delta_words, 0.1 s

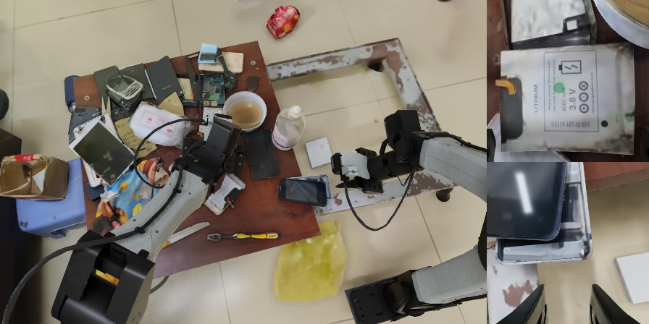R 251 748 209, -56 83 -2, -3 0 100, 31. L -66 741 286, -4 82 56, 99 12 -10, 97. Camera 768, 1 95 32, 100 -1 0

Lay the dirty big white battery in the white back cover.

R left 3 down 8 near 13 tipnear 2 ccw 1 close 1 L left 6 down 3 away 1 tipnear 1 cw 1 tipright 2 open 1
